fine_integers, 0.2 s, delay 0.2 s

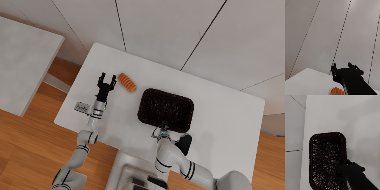R 344 -5 74, 37 0 -93, -93 -7 -37, 37. L 484 358 181, 99 6 14, 1 -96 30, 62. Camera 286 100 889, 22 8 -97, 34 -94 0
34408,-520,7368,-20880,19503,-3995,3659,48393,35765,18148,19195,3507,22219,6200

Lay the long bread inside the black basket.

33998,-1063,8796,-20859,19542,-3974,4429,48395,36140,17973,20570,5306,17326,6200
